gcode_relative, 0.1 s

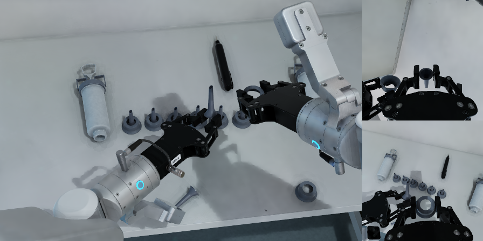R 557 -78 251, 77 34 -54, 40 -91 0, 31. L 573 -13 169, 69 -72 -10, 67 68 -30, 21. Camera 110 57 802, 59 -4 -81, -6 -100 0

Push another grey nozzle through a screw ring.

T1 G91 G1 X3.2 Y13.3 Z4.8 A0.0 B0.0 C0.0 S19.5
T2 G91 G1 X-1.4 Y-4.0 Z10.0 A0.0 B-8.7 C-1.3 S0.0
